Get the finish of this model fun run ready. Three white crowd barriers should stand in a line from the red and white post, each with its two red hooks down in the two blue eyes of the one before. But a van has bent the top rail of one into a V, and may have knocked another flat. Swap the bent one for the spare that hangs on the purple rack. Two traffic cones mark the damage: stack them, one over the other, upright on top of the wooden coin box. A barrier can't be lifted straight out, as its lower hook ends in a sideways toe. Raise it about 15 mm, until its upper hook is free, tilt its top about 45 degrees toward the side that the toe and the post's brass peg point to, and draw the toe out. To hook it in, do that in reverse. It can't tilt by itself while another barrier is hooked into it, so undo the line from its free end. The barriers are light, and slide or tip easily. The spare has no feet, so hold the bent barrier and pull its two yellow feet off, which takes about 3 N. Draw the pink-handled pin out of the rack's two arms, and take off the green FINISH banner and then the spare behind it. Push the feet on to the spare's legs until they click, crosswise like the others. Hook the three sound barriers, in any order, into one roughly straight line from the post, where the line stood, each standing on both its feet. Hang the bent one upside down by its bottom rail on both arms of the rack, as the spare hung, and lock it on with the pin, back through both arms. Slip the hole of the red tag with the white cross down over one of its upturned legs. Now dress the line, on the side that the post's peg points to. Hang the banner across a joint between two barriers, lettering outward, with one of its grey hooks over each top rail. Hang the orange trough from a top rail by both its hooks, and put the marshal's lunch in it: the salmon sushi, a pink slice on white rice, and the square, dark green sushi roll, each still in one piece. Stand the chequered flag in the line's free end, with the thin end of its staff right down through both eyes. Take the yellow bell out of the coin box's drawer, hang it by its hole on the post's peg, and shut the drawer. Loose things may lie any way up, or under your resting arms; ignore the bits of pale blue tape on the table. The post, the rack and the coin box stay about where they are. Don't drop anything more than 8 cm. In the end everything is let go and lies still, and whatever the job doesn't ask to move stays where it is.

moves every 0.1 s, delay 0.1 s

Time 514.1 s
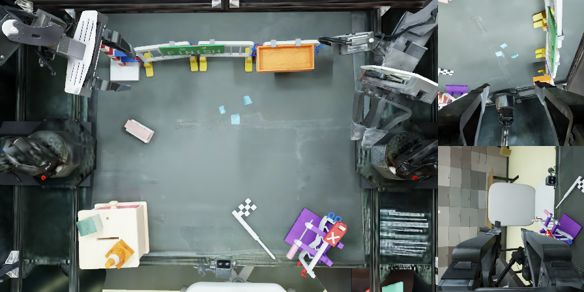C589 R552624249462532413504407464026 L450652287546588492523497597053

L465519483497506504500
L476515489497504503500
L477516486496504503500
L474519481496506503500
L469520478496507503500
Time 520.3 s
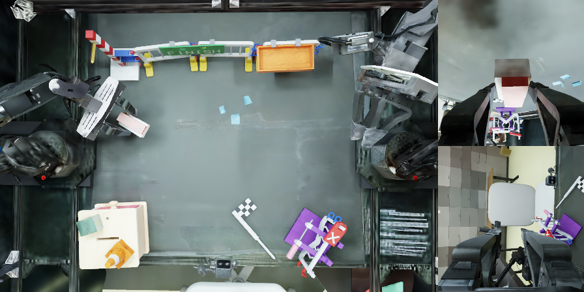C589 R552624249462532413504407464026 L439687265541587473548504587036

L514444528503495504490
L522458529503495504490
L526470527503495503490
L529476525503496502490
L521483517502498501490
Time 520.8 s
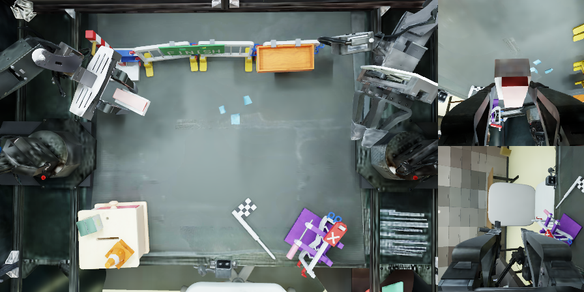C589 R552624249462532413504407464026 L446669276538590479540504592036

L523485517503497500490
L529485519503496500490
L535484522503496500490
L525488515503498499490
L526487515503497499490
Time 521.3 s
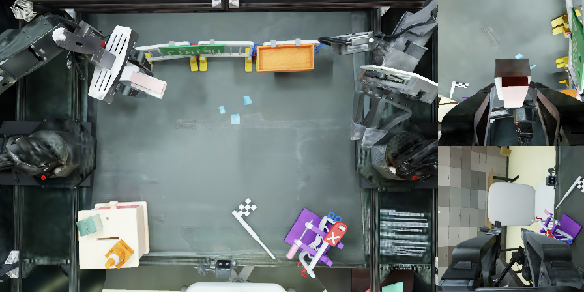C589 R552624249462532413504407464026 L457665284537591483535504594036

L532486517503496499490
L538485519504495498490
L528488513503497498490
L529489512503497498490
L534488514503496498490
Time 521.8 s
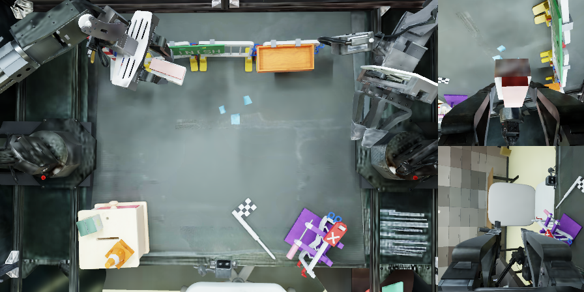C589 R552624249462532413504407464026 L469663291538592487529502596036

L540488515504495498490
L529488510503497498490
L530489509503497497490
L534488511503496497490
L541489511504495497490
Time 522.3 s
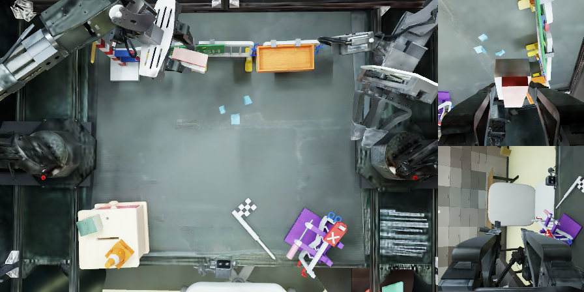C589 R552624249462532413504407464026 L482662297538592492522500598036

L530489507503497497490
L531489505503497496490
L536489507503495495490
L542490507504495495490
L531489503503497496490
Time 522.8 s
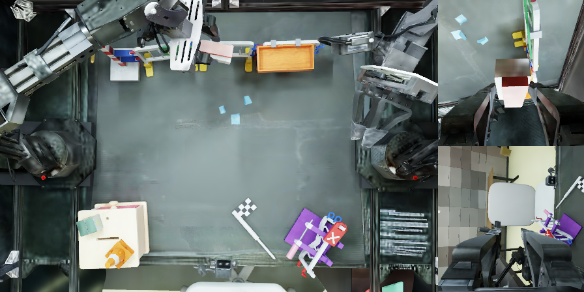C589 R552624249462532413504407464026 L497663301540591496515498599036

L531489502503497496490
L536489503503495495490
L543491502504494494490
L532489498503497495490
L532488497503497494490
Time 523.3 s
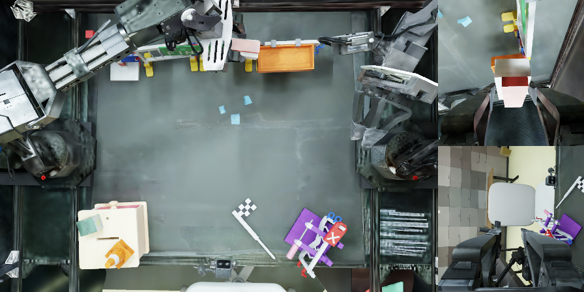C589 R552624249462532413504407464026 L511666303542591501507495600036

L534490498503496494490
L536490498503495494490
L531489495503497494490
L526487495503497494490
L521486496502497494490
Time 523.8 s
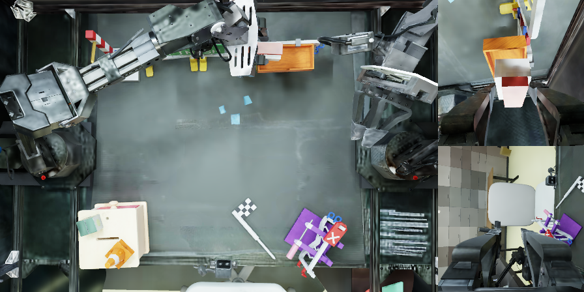C589 R552624249462532413504407464026 L524669303545589505501494600036

L518485496502498495490
L516484495502499495490
L513484495502499495490
L512483496502499495490
L512483495502499495490
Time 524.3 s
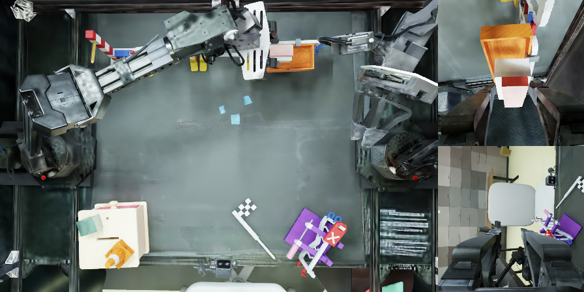C589 R552624249462532413504407464026 L530671303547588507497494600036

L511481496502499495490
L508480496502500496490
L505480496502500496490
L502480497502500497490
L501482498501499497490
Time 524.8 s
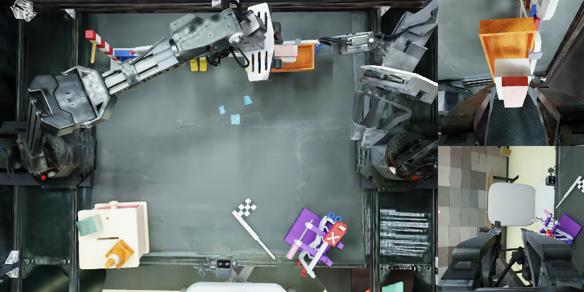C589 R552624249462532413504407464026 L533672302547588508496493600036

L501481497501500497490
L501481498501500496490
L501481498502500496490
L501480498502500496490
L500481498502500497490
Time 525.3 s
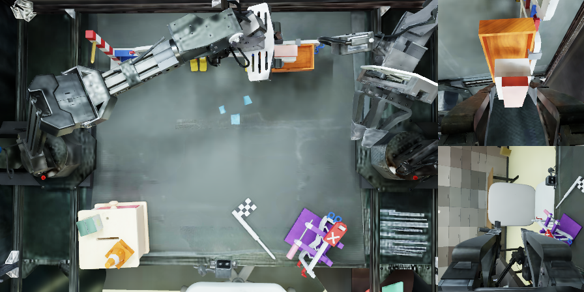C589 R552624249462532413504407464026 L533672303548588508496493600036

L500480497501500497490
L500480497501500497490
L501480497502500497490
L501480498502500496490
L501480498502500496490
L501479497501500496490
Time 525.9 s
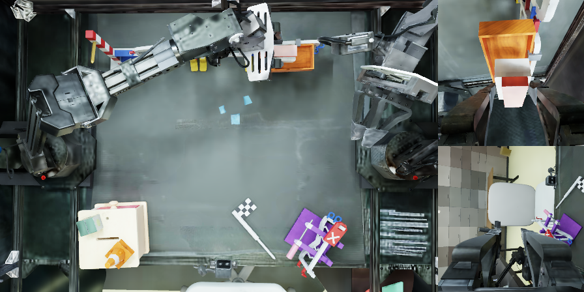C589 R552624249462532413504407464026 L533672303547588508496493600036

L500479498501500497490
L501479497501500497490
L501479498502500497490
L502478498502500496490
L502479498502500496490
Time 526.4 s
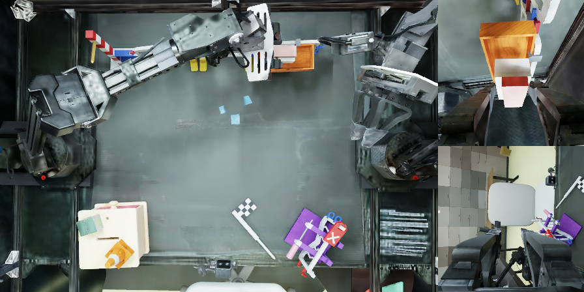C589 R552624249462532413504407464026 L532672302547588508496493600036

L502480498502500496490
L501484497501500496490
L502489494500500496490
L500497497500499497490
L498498501500498498490
L498498503
L499498501500499498490
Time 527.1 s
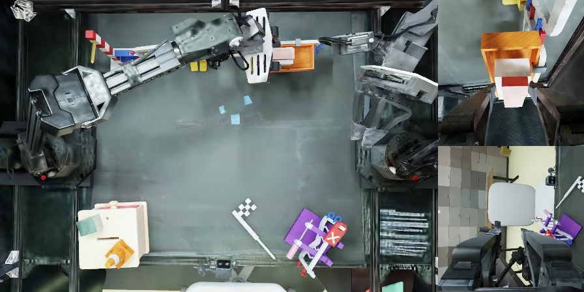C589 R552624249462532413504407464026 L532677302546588507495494600036

L499496502
L499496502500499498490
L499495503
L500496502
L499495502
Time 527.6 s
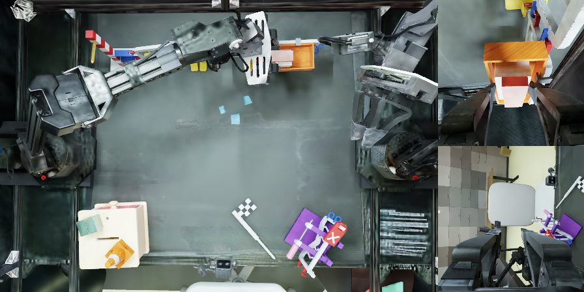C589 R552624249462532413504407464026 L532680302547588506494496600036

L498494502
L497494503
L498491501501500499515
L500489500501500499515
L499489500501500499513
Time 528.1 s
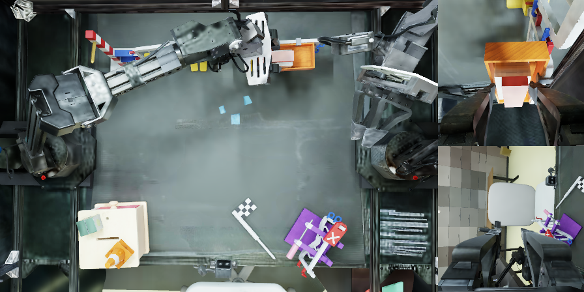C589 R552624249462532413504407464026 L533681302548588506494496600042

L500487501
L501484501502500497500
L500484501502500497500
L500485501
L500485501
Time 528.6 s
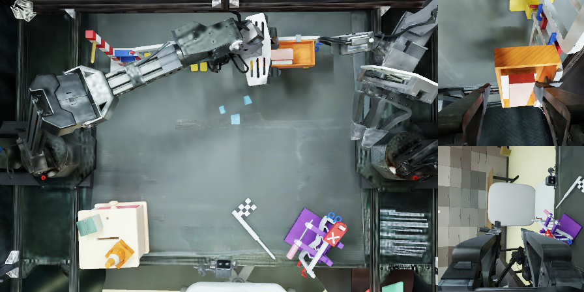C589 R552624249462532413504407464026 L532682302547588506494496600050

L500484501502500498500
L500484501502499498500
L491463501502500496500
L482442500503500495500
L474439496505507497509
L471447492507514499509
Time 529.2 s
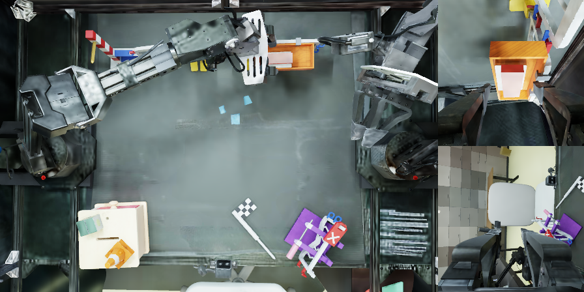C589 R552624249462532413504407464026 L529676302547588506496495600052

L472464487507518500505
L474473485507519500500
L475476484507520500500
L475477484507520500500
L475478484507520500500
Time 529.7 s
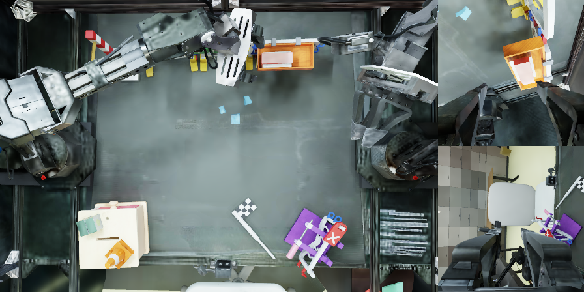C589 R552624249462532413504407464026 L517669296544590501526487596058

L474479484506520500500
L474480484506521499500
L473480484506521498500
L473481483506520498500
L473482482506521498500
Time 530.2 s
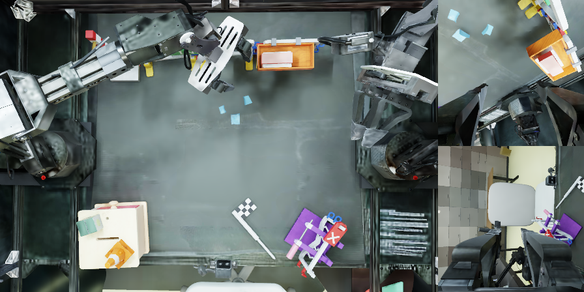C589 R552624249462532413504407464026 L506667290540591493557481580058

L473483483505521498500
L473484483505521497500
L473485484505520497500
L473485483505521496500
L473487482505521496500
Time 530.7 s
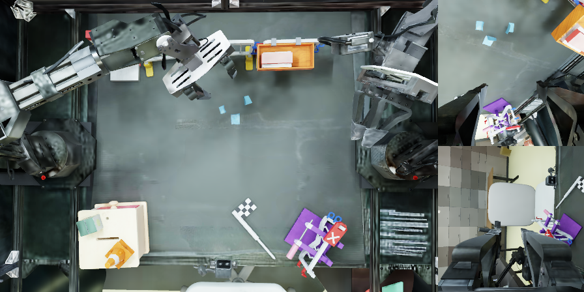C589 R552624249462532413504407464026 L495666284537592486580476555058

L473487482504521496500
L473488482504521495500
L473489482504521495500
L473490482504520495500
L473490481504520494500
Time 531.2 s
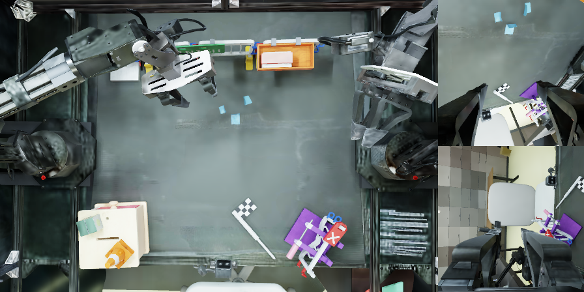C589 R552624249462532413504407464026 L484664277535591478593470523058

L473492482503521494500
L473492482503521493500
L473494482503520493500
L474493482503520493500
L474495482503520493500
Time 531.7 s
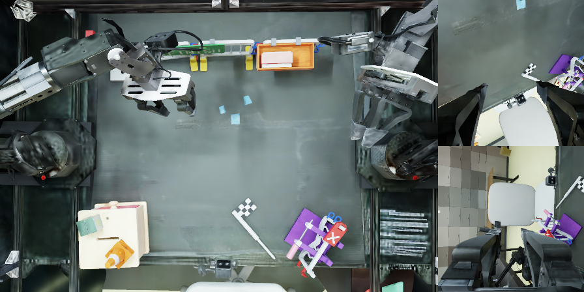C589 R552624249462532413504407464026 L473664270533589470592463490058

L474495482503520492500
L483496488502513494500
L485496489501511494500
L485497489501512494500
L485496489502512494500
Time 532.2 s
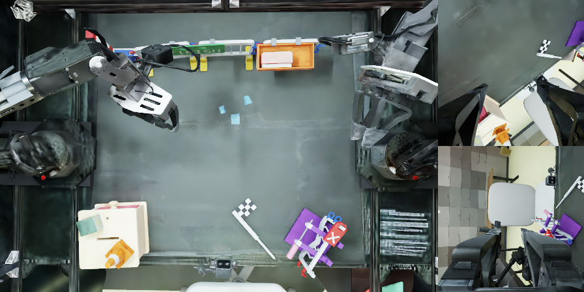C589 R552624249462532413504407464026 L465664264532587463583456467058

L490496492501507496500
L492496494501506496500
L492497494501507496500
L491497494501507496500
L492497494501506496500
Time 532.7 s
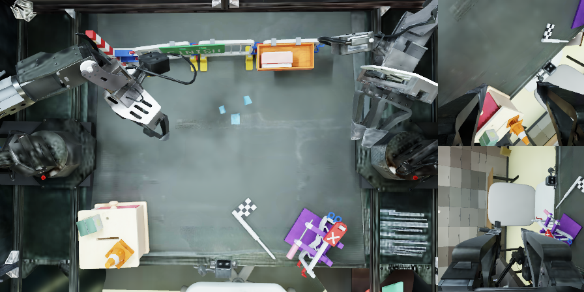C589 R552624249462532413504407464026 L461664261531586460576452456058

L492497494501506496500
L492497494501506496500
L494497495501504497500
L497497498500502498500
L498496498
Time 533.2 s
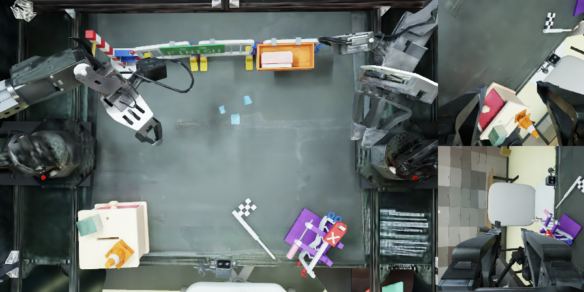C589 R552624249462532413504407464026 L459664259531585458571450450058

L499497499
L499497499
L499498499
L499497499
L500497500
L500498500
L491498493501508495500
L483499487502515491500
L478499483502518489500
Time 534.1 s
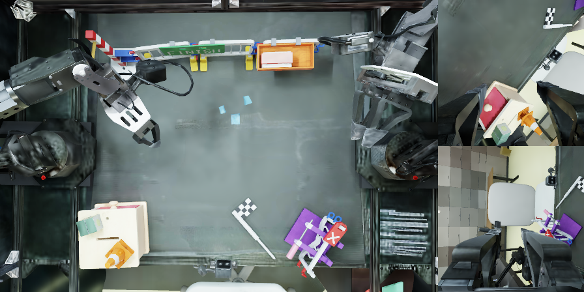C589 R552624249462532413504407464026 L457665258530585456566448445058

L477501481501519489500
L477501481501519489500
L478501481501519489500
L479501481501518488500
L479502482500518488500
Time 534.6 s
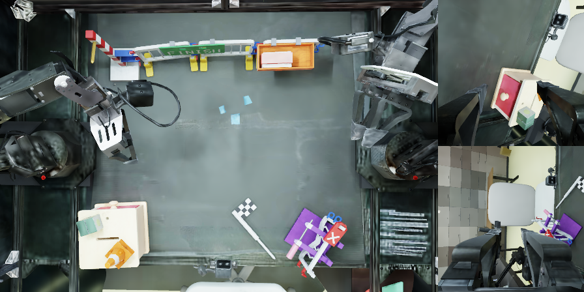C589 R552624249462532413504407464026 L448666251530581449537441428058

L479503482500518487500
L480504482500517487500
L480504482500517487500
L481504482500517487500
L481504481500517487500
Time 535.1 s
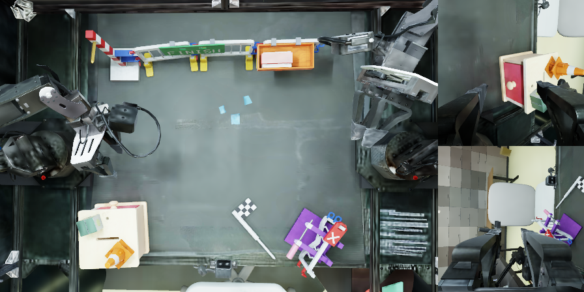C589 R552624249462532413504407464026 L440668242529575441499438421058

L481504481499517486500
L482505481499517486500
L483505482499516485500
L483506481499516485500
L483506482499515485500
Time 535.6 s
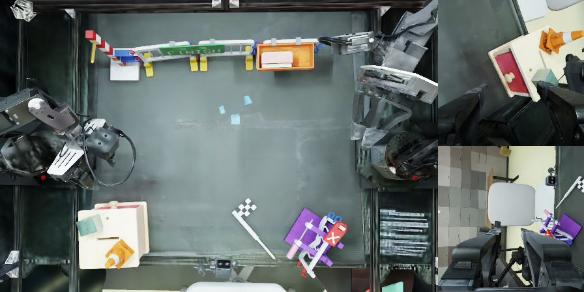C589 R552624249462532413504407464026 L433669235529569434467442425058

L484505482499515484500
L484506483499514484500
L485506482499514484500
L485506482499514484500
L485506482498514484500
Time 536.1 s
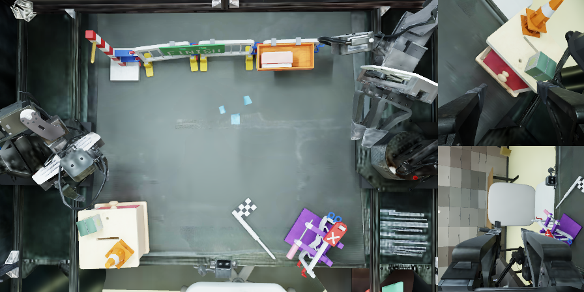C589 R552624249462532413504407464026 L427672227529563428437455436058

L485506482498514484500
L486507483498513483500
L487507483498513483500
L492504488498508489500
L492503489498506491500
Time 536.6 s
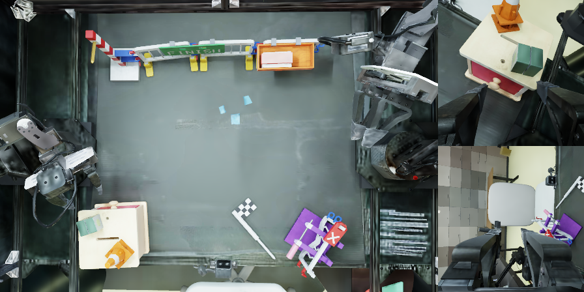C589 R552624249462532413504407464026 L421674220528555422416475452058

L492503489498507490500
L492503489499507490500
L495502492498504493500
L496502493498504494500
L496502493498504494500
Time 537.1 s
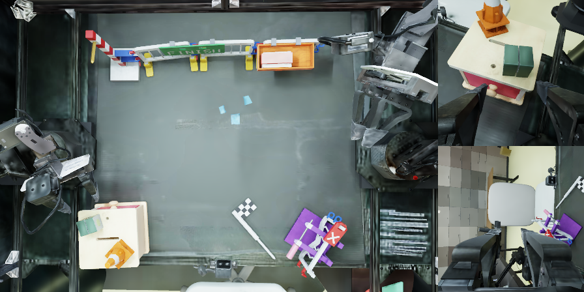C589 R552624249462532413504407464026 L418675216528552419409487460058

L495502492498505493500
L495502492498505493500
L496501494498503495500
L498500496
L499499498
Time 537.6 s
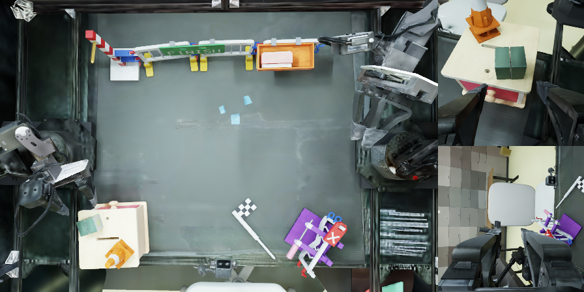C589 R552624249462532413504407464026 L416676214528549417406496466058

L500499498
L501498499
L500498498
L500498498
L500498498
L500499499
L500498498
L500498498
L500498498
L500499499
L500498499
L500498499
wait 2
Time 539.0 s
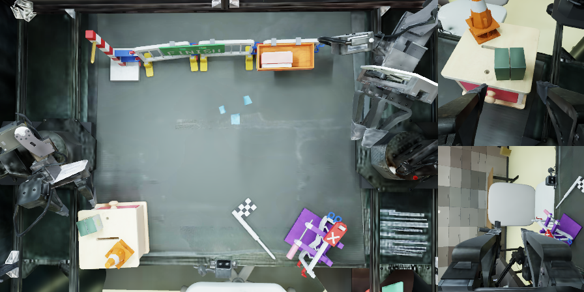C589 R552624249462532413504407464026 L416676214528548417406496466058

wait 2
L502505490500501500500
L504511481
L503514477
L504513478
L505510484
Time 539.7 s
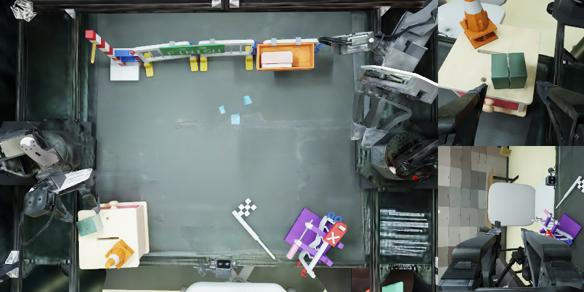C589 R552624249462532413504407464026 L417679208528549417406498467058

L504509487
L502506493
L501503497
L501500499500499501460
L502498500500499500460
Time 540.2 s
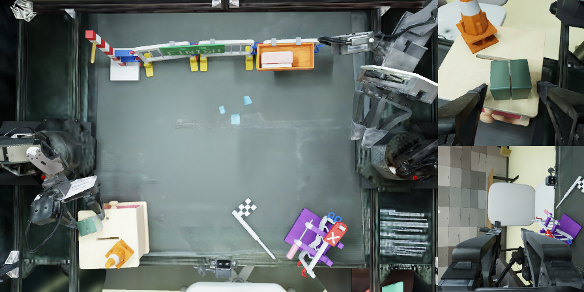C589 R552624249462532413504407464026 L419681204528549417406498467051

L505481500500499499460
L507464501501499498460
L525458507502495499460
L540460512503491500460
L545469515503490501490
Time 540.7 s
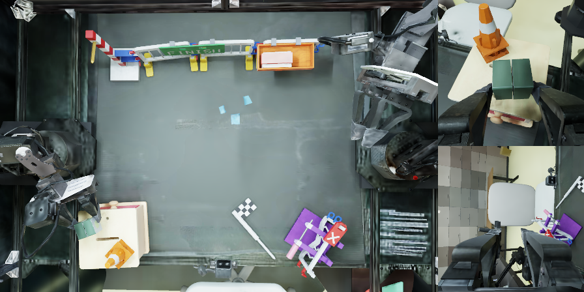C589 R552624249462532413504407464026 L424672206532550419407498462042

L544476516503490500490
L542480516503490500490
L530485511502493499490
L531485511502493499490
L535484514502491500490
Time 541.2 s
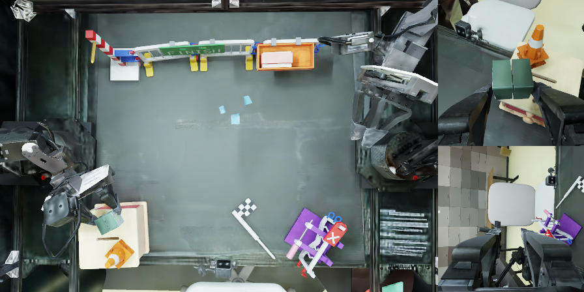C589 R552624249462532413504407464026 L439664212541553426413498451042

L540482517502490500490
L530486513502493499490
L531486514502493498490
L534485516502492498490
L540483519502490498490
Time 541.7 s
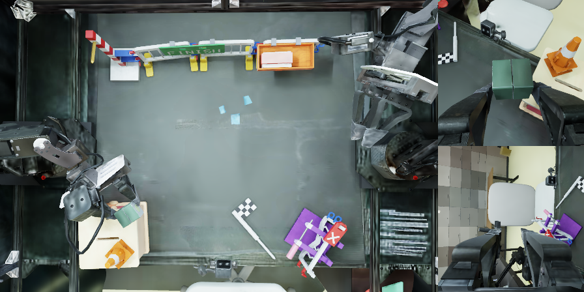C589 R552624249462532413504407464026 L452660218548556432419498442042

L530486515501492499490
L530487515501493498490
L535485518502492498490
L539485521502490498490
L529486516501493498490
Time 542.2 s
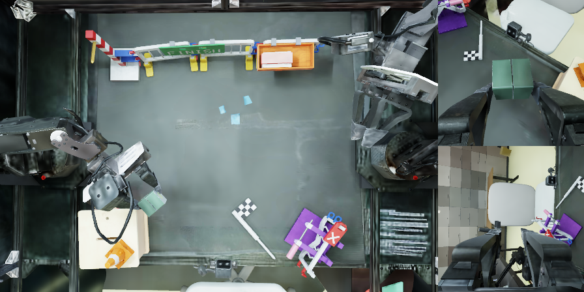C589 R552624249462532413504407464026 L465656225555558439426499433041

L529487517502493497490
L534486520502492497490
L539484523502490497490
L529486517501493497490
L528486518502493496490
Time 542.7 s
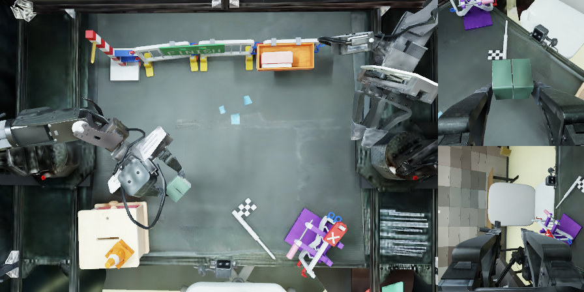C589 R552624249462532413504407464026 L478655233560559446434499425041

L532485521502492496490
L537485525502490496490
L527486519502493496490
L527486520501493496490
L531485523501492496490
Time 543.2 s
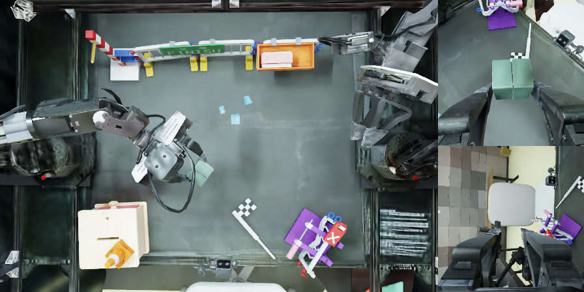C589 R552624249462532413504407464026 L490654241566559454442501419041

L536485527502490496490
L527485520502493496490
L526485521502493496490
L530486524502492495490
L534487529502491495490
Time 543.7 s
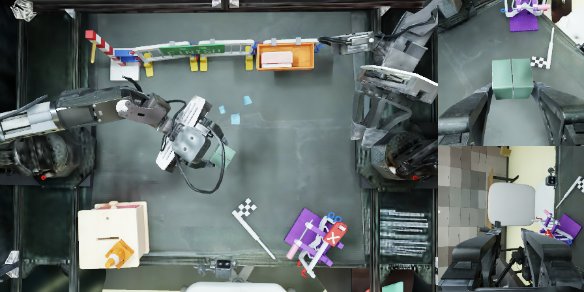C589 R552624249462532413504407464026 L502654250570560461451502413041

L525485522502493495490
L524485523502493495490
L528485526502492495490
L532486530502490495490
L524484523502493495490
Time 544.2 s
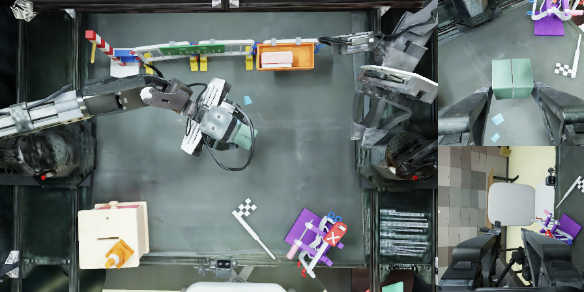C589 R552624249462532413504407464026 L513655261575559470460504408041

L524485524502493494490
L527485527502492494490
L530486531502490494490
L522484525502493495490
L522484525503493494490
